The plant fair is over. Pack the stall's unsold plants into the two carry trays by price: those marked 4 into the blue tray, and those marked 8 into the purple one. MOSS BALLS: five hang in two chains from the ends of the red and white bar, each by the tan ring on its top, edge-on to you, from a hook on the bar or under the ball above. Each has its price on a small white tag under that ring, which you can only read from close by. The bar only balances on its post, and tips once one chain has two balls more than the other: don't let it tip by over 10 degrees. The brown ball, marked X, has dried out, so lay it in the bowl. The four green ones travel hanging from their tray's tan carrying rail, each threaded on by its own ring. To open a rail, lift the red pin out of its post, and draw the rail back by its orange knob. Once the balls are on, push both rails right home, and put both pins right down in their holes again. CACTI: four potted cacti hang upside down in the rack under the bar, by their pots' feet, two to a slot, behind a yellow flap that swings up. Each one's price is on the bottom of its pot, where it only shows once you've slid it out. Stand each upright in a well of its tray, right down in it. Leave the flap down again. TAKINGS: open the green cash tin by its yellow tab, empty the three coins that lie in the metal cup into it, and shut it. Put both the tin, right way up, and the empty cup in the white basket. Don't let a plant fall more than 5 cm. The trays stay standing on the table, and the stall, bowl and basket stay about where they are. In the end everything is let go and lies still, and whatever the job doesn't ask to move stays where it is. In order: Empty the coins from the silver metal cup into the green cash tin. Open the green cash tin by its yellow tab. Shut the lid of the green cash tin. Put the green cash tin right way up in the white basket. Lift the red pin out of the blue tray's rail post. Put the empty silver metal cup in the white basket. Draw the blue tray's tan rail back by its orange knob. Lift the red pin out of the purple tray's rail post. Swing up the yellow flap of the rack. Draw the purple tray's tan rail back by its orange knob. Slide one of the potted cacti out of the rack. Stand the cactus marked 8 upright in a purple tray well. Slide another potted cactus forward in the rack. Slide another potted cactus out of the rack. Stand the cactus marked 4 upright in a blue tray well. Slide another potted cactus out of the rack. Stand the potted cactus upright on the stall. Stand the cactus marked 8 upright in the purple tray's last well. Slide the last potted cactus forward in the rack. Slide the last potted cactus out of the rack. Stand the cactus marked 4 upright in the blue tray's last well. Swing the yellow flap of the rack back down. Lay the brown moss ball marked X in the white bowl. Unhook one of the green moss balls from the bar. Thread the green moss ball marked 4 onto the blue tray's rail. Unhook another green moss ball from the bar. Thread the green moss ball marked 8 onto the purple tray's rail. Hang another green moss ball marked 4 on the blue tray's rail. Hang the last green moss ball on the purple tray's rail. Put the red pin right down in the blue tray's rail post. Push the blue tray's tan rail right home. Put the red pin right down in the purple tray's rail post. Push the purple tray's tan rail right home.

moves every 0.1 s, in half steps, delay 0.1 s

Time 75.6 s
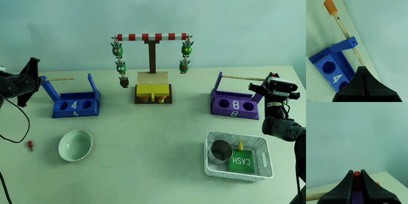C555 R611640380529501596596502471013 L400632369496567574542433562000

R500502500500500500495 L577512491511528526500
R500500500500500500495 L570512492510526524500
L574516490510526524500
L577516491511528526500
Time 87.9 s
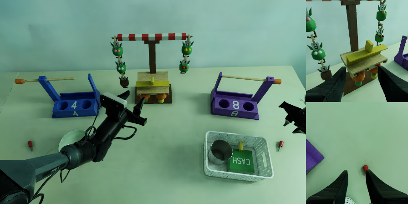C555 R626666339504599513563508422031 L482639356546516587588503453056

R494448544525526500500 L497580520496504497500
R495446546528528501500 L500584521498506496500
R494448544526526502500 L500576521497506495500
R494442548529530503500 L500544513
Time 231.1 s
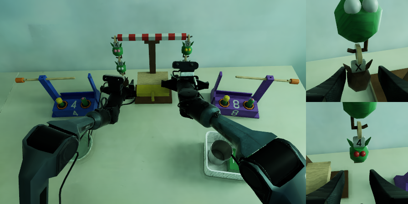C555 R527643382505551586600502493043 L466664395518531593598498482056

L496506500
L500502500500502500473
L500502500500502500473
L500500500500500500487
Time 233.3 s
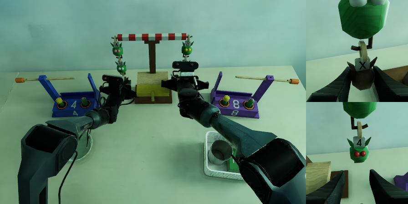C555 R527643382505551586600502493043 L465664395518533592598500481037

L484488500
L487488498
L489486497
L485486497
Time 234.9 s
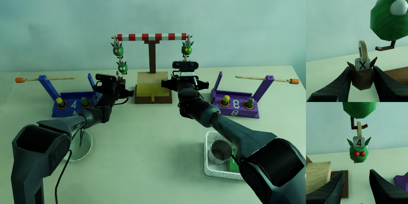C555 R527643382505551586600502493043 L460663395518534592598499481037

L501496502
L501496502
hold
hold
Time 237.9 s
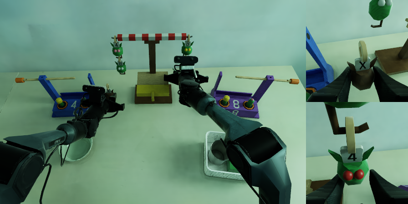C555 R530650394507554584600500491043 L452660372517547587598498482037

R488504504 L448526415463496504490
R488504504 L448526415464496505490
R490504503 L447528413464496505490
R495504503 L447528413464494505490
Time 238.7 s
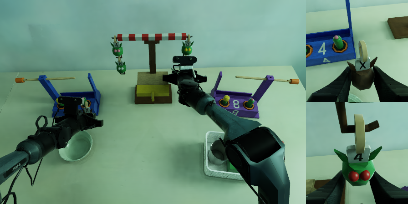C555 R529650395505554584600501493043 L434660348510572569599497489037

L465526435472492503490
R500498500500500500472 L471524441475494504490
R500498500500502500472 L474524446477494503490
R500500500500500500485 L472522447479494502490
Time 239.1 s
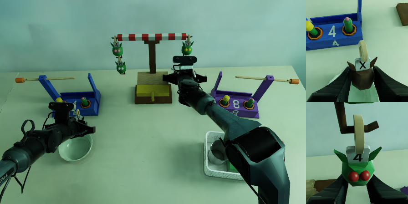C555 R529650395505554584600501493026 L429660339506579561600498493037

R500500500500500500492 L476522451480494501490
R500498500502500499492 L480522458481496503490
R500498500502500499492 L485522463483496502490
L486520465483496502490
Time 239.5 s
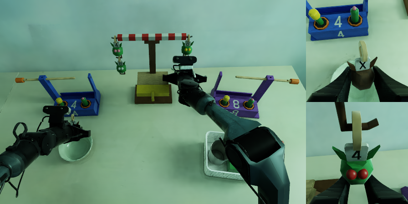C555 R529651395505554584600501493024 L425661335503582557600498496037

L486520465485496501490
L487520466485496501490
L487520466485496501490
L489520472487498500490
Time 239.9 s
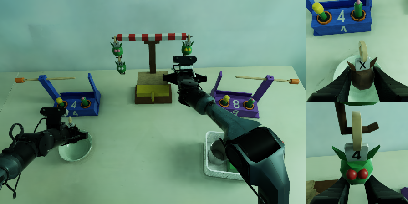C555 R529650395505554584600501493024 L423661332502584554600499498037

L494520476489498501490
L496520480489500501490
L499520480491500500490
L500518482491500500490
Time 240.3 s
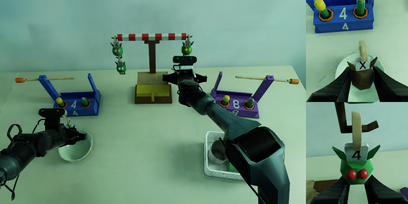C555 R529650395505554584600501493024 L422661331501585553600499499037

L500518482491500500490
L499514485491500500490
L499510489
L499506494
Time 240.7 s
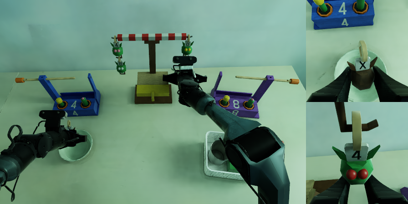C555 R529650395505554584600501493024 L422662329501586550600499499037

L499504498
hold
hold
R499492498 L498526501
R499484498 L498548501
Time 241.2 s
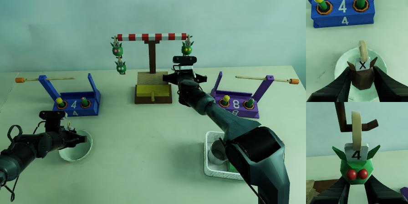C555 R529650395505554584600501493024 L422663329501587549600499499037

R500486500 L497566504
R500486500 L499568507
R498484501 L501542511506498499490
R498484501 L501536511506498499490
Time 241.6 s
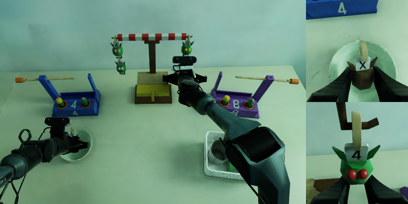C555 R529651394505554584600500494024 L422673328501588547600500498037

R498484501 L499536512506498499490
R498484501 L501538511
R499486503 L502526508
R510486502 L502512508
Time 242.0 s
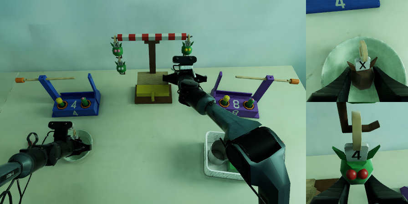C555 R528650394505554584600501494024 L422679328501587548600500499037

R517490502 L501504506
R521496500 L501502506
R522504499 L500502504
R522508499 L500502504
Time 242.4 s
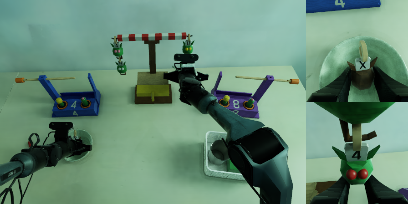C555 R530648395505553584600502493024 L422680328501587549600500499037

R521506500 L500500504
R523504501 L502500504
R523502501
R519504501
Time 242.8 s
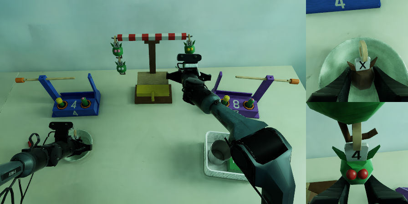C555 R532648394505554584600502492024 L422680329501587550600499499037

R512504501
R507504501 L500500500500500500514
R507504501 L500500500500500500514
R507506501 L500500500500500500509
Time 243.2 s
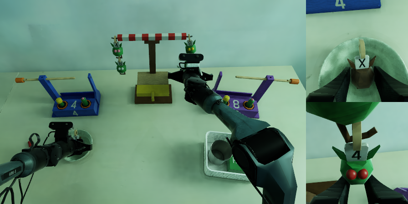C555 R534648395505554584600502492024 L422680329501587550600499499045

R507504501
R504504500
hold
hold
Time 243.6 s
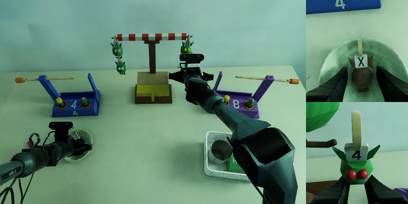C555 R534648395505554584600501493024 L422680329501587550600499499050

hold
hold
hold
hold
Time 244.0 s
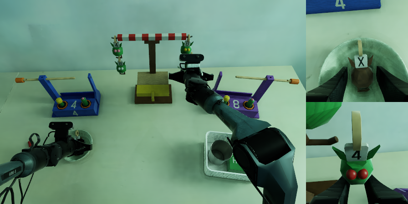C555 R534648395505554584600501493024 L422680329501587550600499499050

hold
hold
hold
hold
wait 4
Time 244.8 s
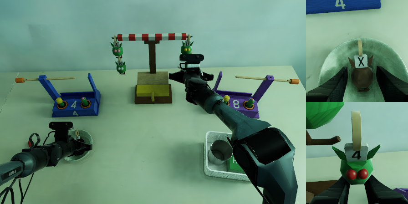C555 R534648395505554584600501493024 L422680329501587550600499499050

hold
hold
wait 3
R500502475499498498490 L501472493
R500504450 L500442487
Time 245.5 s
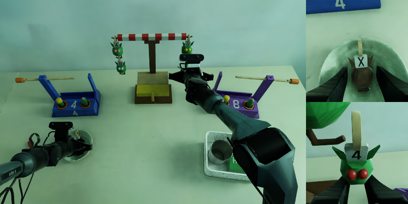C555 R534648394505554584600501493024 L422680329501587550600499499050

R496502434498496496490 L500418482
R492498450 L500430491
R482496446496480493490 L513432495508512507500
R482498437493468488490 L528428497516524514500
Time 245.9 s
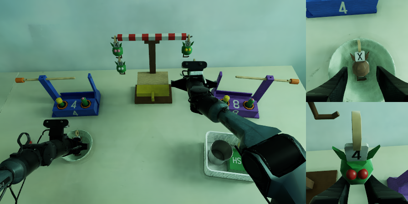C555 R536649385505555583600499495024 L422671326501587549600499499050

R480500433493458483490 L539434502523534517500
R481500440494454480490 L545448508526538518500
R484500445497452481490 L549462508526540518500
R486502444499452480490 L552466508528542519500
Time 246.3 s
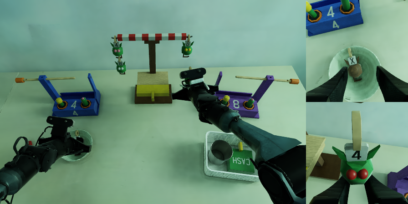C555 R533648375491559581598491518024 L428663326504582557598508483050

R484502445500452484490 L556464511532542517500
R481502447502452483490 L557462513533542514500
R475502450505452484490 L561462513531542511500
R472502452508452485490 L563460512531544511500
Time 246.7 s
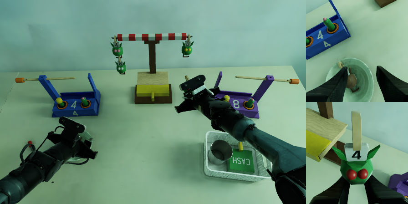C555 R531648366475560576589484543024 L436660327511574566590521462050

R470500457509450486490 L567460512532544508500
R467500459510452488490 L569460511532546508500
R462500463511454492490 L571458510531546506500
R459502465513452491490 L573460509528546506500
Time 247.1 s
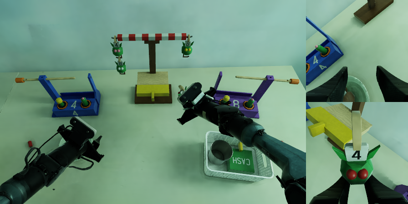C555 R526648359459560569572475564024 L446655330524565573578532446050

R456500469516452492490 L576464507525546505500
R454500473516454496490 L578466506524548503500
R451502476517454498490 L580462510523548501500
R448506478515454499490 L580458510524548498500
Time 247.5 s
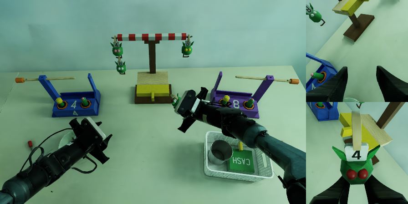C555 R519647353444556561550465579024 L456651331540556572562542433050

R445510482516454500490 L580458510522548499500
R445508486519456501490 L577460509520548499500
R443504487522456502490 L576460507520550499500
R444502489522456504490 L574462506517548498500
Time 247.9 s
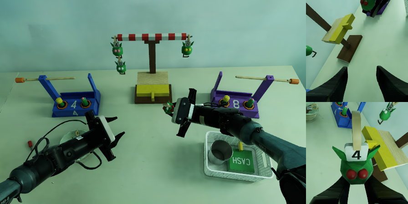C555 R511649349430552549528457586024 L469646332559549564541550424050

R459500495514470506490 L549472503512534498500
R463500495513474507490 L543476504511530499500
R465500494513476507490 L539478504509528500500
R465502494513476507490 L540476506509528500500
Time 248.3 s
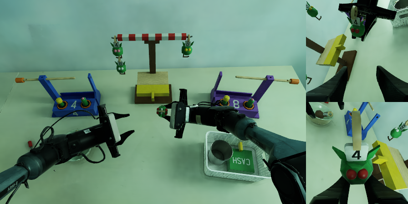C555 R504649348421547540512449585024 L478643333572545554525555421050

R471502497510482506490 L529480503506520499500
R474500498508484507490 L524482503506518499500
R474500498508486507490 L522484502504516500500
R476500497508486507490 L522484502504516500500
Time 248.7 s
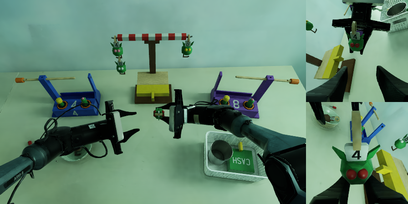C555 R501649346416543534504443582024 L483641334577543546515558420050

R476500497508488507490 L520484503504514500500
R476500497506488508490 L520486503504514500500
R474500498506488508490 L520486503504514500500
R477500499504490507490 L517486502504512500500
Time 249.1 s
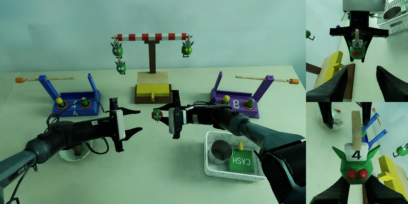C555 R499649346414541530499439580024 L486640334581543541509560420050

R482498500501494506490 L512488501503508501500
R485498501500496504490 L507490501
R487500500 L504492500
R488502499 L504492500
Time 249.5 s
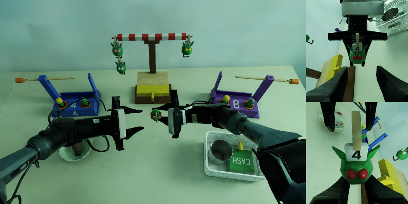C555 R498649346412539528498438578024 L487639334582543539506561421050

R488502499 L504492500
R491502500 L504492500
R494498501 L503494501
L502496499
